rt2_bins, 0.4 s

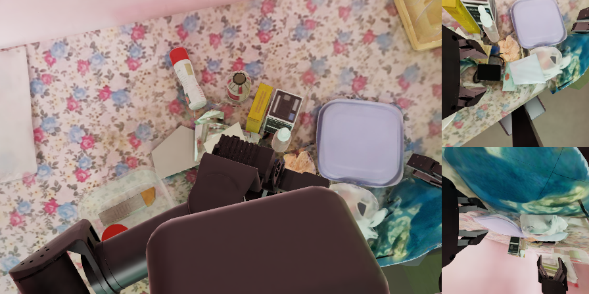R 239 -401 53, 66 55 -52, 31 43 85, 40. L 252 -80 84, -10 -14 -99, -84 53 1, 67. Camera 99 26 1088, 24 -5 -97, -21 -98 0

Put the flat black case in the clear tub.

0 128 128 128 128 128 128 161 128 127 128 128 129 127 92
